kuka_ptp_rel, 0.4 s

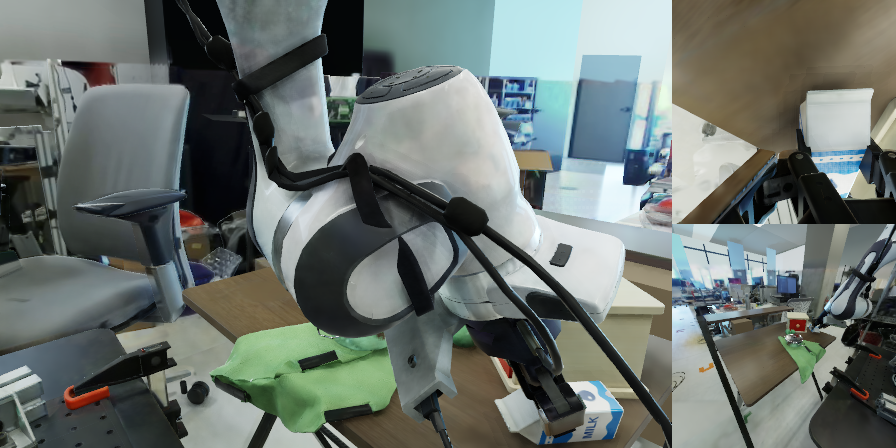R joints -17 43 3 -125 1 199 19, 633 -148 30, 50 -9 -86, 51 84 21, 37. Camera 254 -325 309, 56 78 -26, 81 -58 0

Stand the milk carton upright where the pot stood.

PTP_REL {A1 2.42, A2 -10.55, A3 -0.12, A4 -6.92, A5 3.60, A6 -7.56, A7 2.02}
GRIP(0.5)
